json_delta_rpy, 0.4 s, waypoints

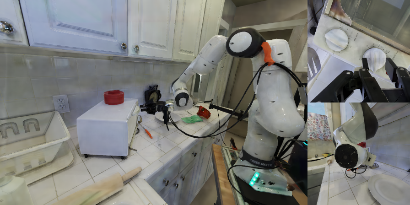R 654 -111 143, 94 31 -17, 1 45 89, 34. Camera 326 628 448, 30 -90 -30, -94 -33 6

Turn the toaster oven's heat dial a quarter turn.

{"arm": {"position": {"x": 8.9, "y": 1.7, "z": -3.8}, "rotation": {"roll": 0.4, "pitch": 0.6, "yaw": 0.1}, "grip": 0.34}}
